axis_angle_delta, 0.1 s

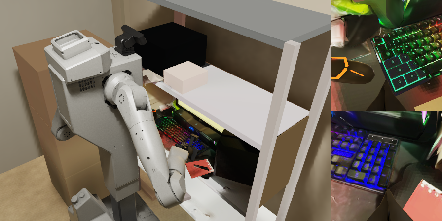R 385 -223 58, 75 23 -62, 30 -96 0, 0. L 384 241 63, 76 -27 -59, -33 -94 1, 0. Camera -569 -1244 1307, 49 67 -56, 81 -59 0

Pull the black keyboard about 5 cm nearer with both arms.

right position: 0.4 0.0 0.2; rotation: 0.33 -0.77 -0.54 0.4
left position: 0.0 0.0 0.0
